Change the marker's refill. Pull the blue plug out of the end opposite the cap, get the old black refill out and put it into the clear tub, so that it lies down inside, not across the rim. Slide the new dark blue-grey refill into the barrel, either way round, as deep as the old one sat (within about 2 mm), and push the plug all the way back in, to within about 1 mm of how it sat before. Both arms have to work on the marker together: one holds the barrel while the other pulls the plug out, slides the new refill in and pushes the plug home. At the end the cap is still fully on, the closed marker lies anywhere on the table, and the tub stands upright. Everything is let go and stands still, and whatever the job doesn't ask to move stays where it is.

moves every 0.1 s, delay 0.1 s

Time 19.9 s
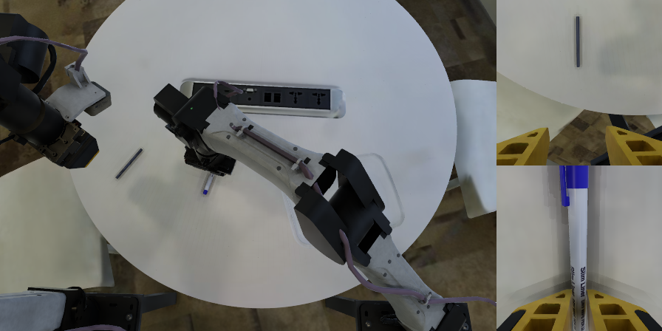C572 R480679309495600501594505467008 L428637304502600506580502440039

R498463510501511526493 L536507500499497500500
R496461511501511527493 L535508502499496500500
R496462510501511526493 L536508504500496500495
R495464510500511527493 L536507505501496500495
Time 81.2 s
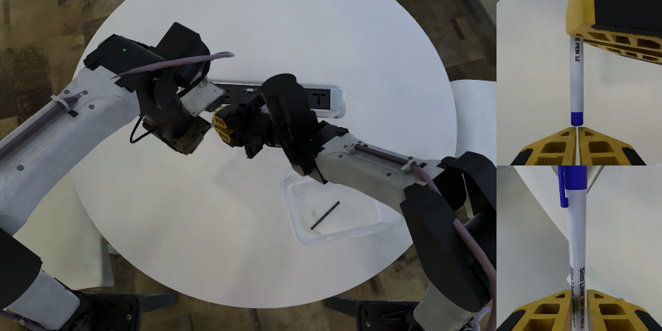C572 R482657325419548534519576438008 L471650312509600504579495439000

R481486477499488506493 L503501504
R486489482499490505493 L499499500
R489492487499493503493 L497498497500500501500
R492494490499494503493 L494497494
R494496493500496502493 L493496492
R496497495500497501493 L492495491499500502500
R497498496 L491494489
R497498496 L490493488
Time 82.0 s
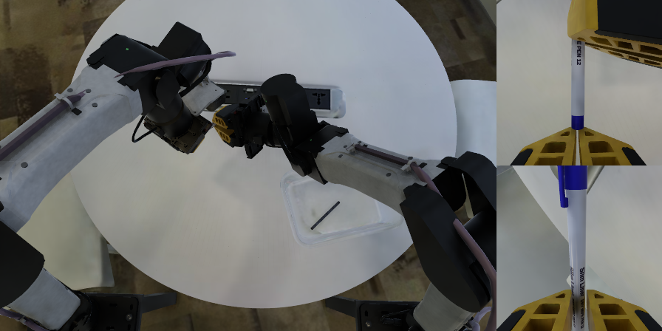C572 R482657325419548534519576438008 L471651312508600503580495440000

R497498497 L490491487
R497498497 L489489486
R498499498 L489489486
L490491487
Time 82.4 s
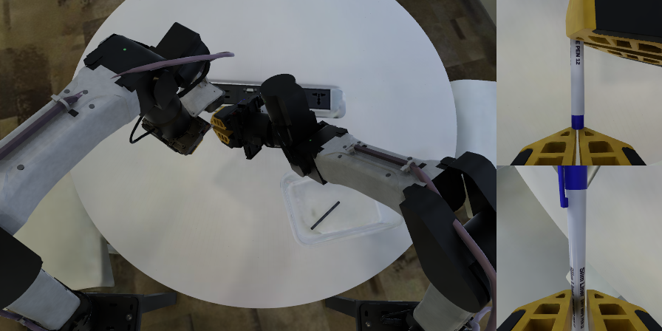C572 R481657324418547533519576438008 L470650311508600503580495440000

L491492489
L491493489
R501502501 L492493489
R501501501 L492493489
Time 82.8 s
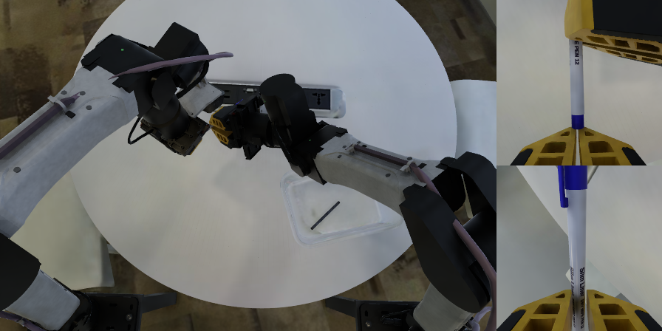C572 R480656323417546531519576438008 L470649311508600503580495440000

R503502503 L493494492
R505502505500503499493 L495497494
R506502507500504499493 L496501495
R506502507500504498493 L497502497
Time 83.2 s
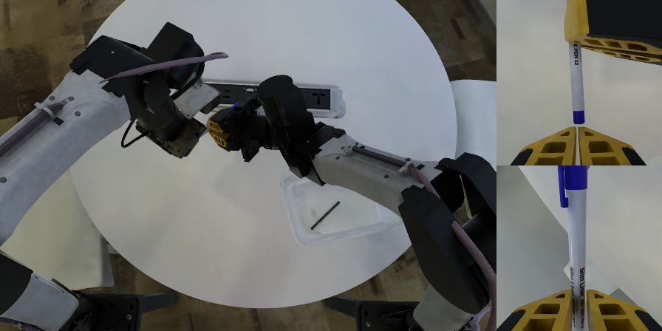C572 R479656322416546529521576439008 L469647309509600504580496440000

R506502507500504498493 L498501498
R505502506500504499493
R503500505
R502500503
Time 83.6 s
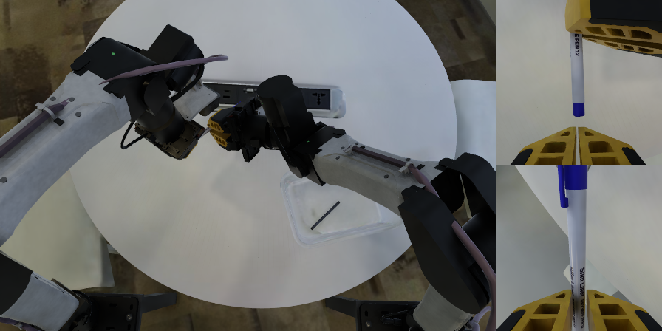C572 R480656322417547530521576438008 L469648309508600504580496440000

R502500502
R501500502
hold
hold
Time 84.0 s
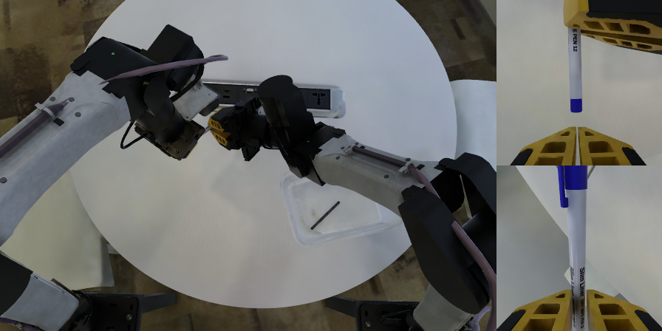C572 R480656323418547532520576439008 L469647309508600504579496439000

hold
R503504499497500494493 L492494489500500500514
R506508498495500489493 L483488478500500500509
R505505499497500489493 L482486477501500500505
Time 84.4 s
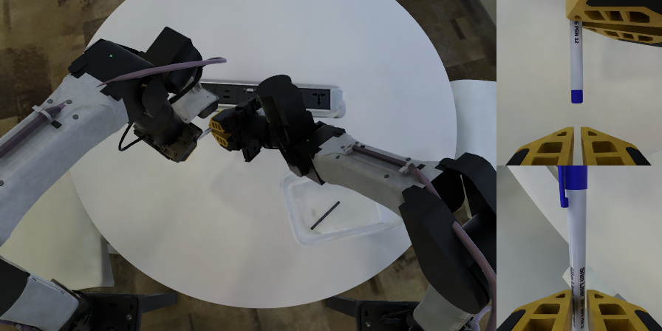C572 R481659322420552529523572434008 L467647306507600503579496439007

R502500502500499488493 L481486477502500499519
R503501501499499486493 L478489475500500500521
R501501500501498488493 L479493477499500501511
R502505500500498486493 L489496489
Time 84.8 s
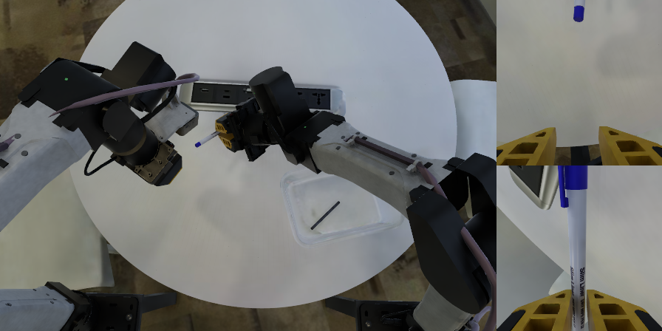C572 R484660322429565526531563429008 L460641297508600504579496439029

R503511497497498482493 L496500497
R502514496496497480493 L498503501
R501520496495497479493 L499503501
R504526496494497477493 L499503501
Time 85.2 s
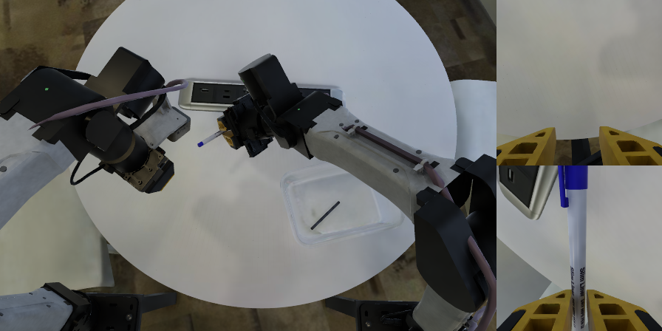C572 R486659321441578522541552425008 L458640295508600505579496438030

R505528496493498477493 L499503501
R504526496494497477493 L499503501
R504525496494497478493 L499503501
R505526496493497477493 L500503501
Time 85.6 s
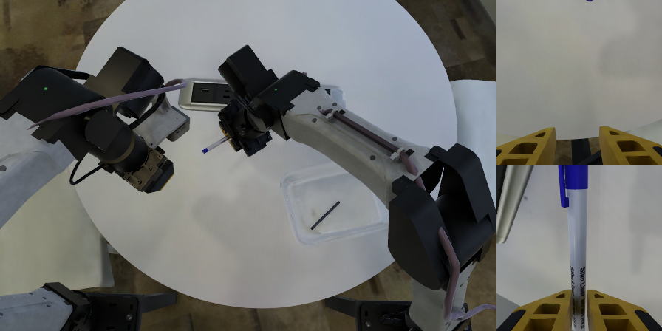C572 R489664320461591512551532421008 L458640295508600505579496439030

R506527496493498477493 L500503501
R506528496493498477493 L500503501
R506528495493498477493 L500503500
R504528496495498482493 L500502500
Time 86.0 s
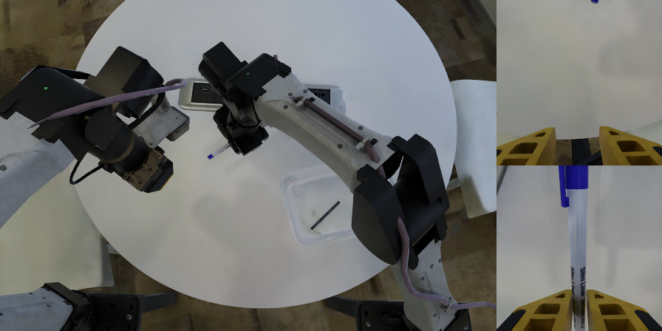C572 R491668318483599502557512419008 L458640295508600504579496439030

R502528498497498487493
R503526496497499490493
R503523495497499492493
R502522493497499494493
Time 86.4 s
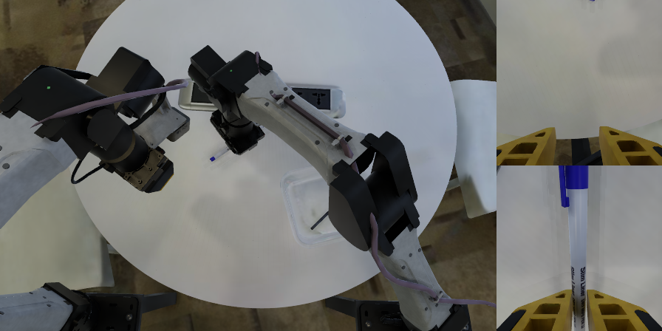C572 R492672319493600500559504419008 L458641295508600504579496439030

R501523493497499495493
R501525492497499495493
R502526491496499494493
R503526489496499494493
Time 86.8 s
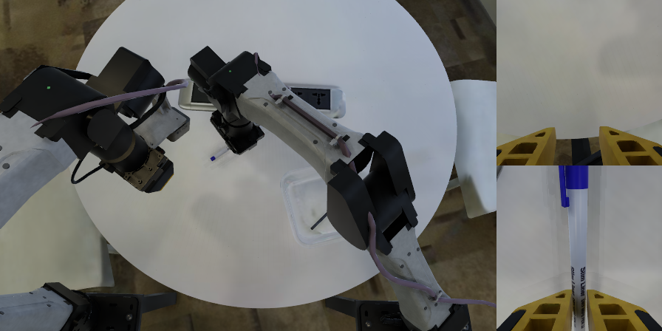C572 R491673320494600501559505419008 L458641295508600504579496439030

R504525489495499494493
R504523488495499494493
R504523488495499494493
R504523488495499494493
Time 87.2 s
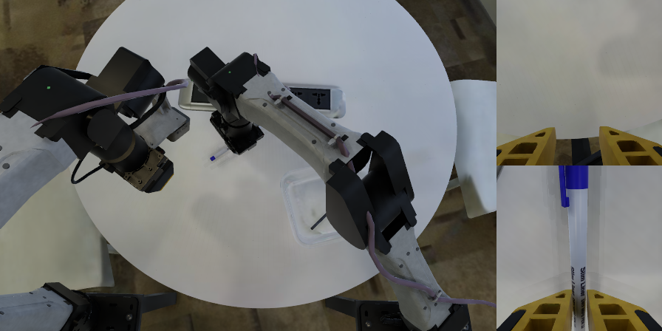C572 R491674320494600501559504419008 L458641295508600504579496439030

R504520489496499495493
R503513493497499496493
R502505497
hold
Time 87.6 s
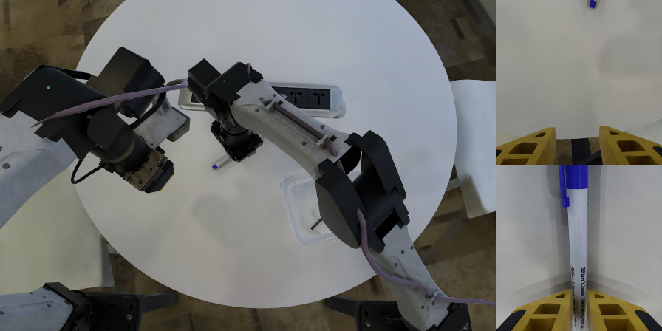C572 R492679317498600497560499420008 L458641295508600504579496439030

hold
R500499501501500500516
R500499501501500500516
R500499501500500500512
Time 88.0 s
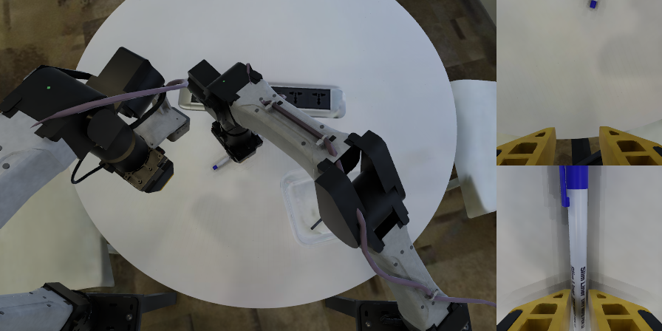C572 R492679317499600498560499420016 L458641295508600504579496439030

hold
R498499501
R498498501
R498484501
